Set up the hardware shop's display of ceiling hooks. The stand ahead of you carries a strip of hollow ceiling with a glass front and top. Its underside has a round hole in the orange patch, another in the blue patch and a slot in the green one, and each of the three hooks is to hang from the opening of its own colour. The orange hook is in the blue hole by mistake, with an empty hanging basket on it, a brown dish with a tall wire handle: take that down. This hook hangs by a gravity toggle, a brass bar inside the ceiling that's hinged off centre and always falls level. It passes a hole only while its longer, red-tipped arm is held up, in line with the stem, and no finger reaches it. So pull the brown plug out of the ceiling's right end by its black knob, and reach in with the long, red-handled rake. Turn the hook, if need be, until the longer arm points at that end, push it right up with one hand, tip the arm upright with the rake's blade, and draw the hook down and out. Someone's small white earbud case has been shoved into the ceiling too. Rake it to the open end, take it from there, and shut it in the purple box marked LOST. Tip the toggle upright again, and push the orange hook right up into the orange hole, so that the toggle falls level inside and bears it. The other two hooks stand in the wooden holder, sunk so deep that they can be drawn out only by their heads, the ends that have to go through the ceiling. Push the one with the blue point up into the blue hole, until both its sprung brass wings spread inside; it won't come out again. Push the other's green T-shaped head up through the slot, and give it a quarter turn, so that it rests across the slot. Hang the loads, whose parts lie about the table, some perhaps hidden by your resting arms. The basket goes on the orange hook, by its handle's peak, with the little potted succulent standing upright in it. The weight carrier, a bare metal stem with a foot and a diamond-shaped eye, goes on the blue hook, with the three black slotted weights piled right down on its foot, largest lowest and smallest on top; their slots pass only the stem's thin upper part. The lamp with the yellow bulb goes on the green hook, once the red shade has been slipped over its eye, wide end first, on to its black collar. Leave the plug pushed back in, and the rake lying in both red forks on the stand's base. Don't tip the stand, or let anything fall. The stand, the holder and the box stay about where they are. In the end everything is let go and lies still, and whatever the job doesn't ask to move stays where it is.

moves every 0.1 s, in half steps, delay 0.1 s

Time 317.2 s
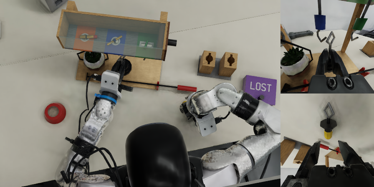C575 R539757310491597522411502455045e582710286 L488746344529511595596502471006e453743259

L511468508509502495495
L511468508509502497495
L506468513509500495495
L501466520509500495495
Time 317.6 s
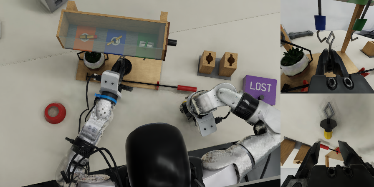C575 R539757310491597522411502455045e582710286 L488745344529510595596502471006e454743260

L496466526509498495495
L496470528509498495495
L500476524509500495495
L500480524511502496495
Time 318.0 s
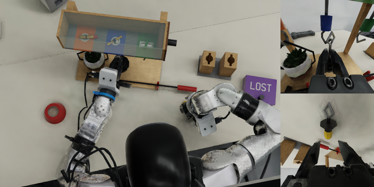C575 R539757310491597522411502455045e582710286 L486746346526511596596502473006e454743261

L501482520511504496495
L503482521511504496495
L505482517511504498495
L508484513511502498495
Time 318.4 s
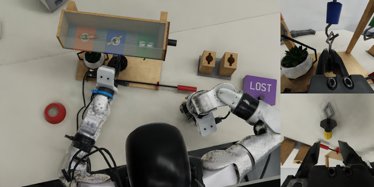C575 R539757310491597522411502455045e582710286 L484749348527511596596500473006e455743262

L509484509510502500495
L509484508508502499495
L509484506506502501495
L510488504
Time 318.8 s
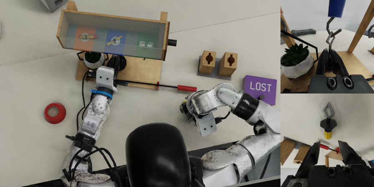C575 R539757310491597522411502455045e582710286 L483750349526510596597500474006e456744262

L508492503504502501495
L506494503
L507494505
L507494505
